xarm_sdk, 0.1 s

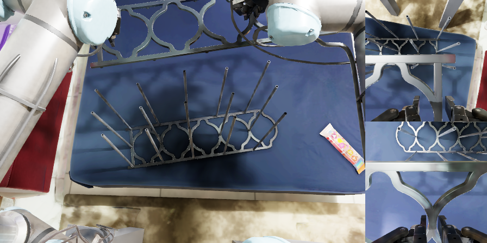R 660 -135 569, 33 9 -94, -25 97 0, 21. L 543 235 570, 0 0 -100, -25 97 0, 42. Camera 157 -40 1104, 34 9 -94, 11 -99 -5
right.set_servo_cartesian([660.2, -134.8, 569.0, 179.9, 20.2, -165.3])
right.set_gripper_position(205)
left.set_servo_cartesian([543.0, 234.9, 570.0, 180.0, -0.2, -165.4])
left.set_gripper_position(410)

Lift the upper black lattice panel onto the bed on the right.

right.set_gripper_position(0)
left.set_servo_cartesian([542.8, 236.0, 591.9, 179.9, 0.1, -165.4])
left.set_gripper_position(405)
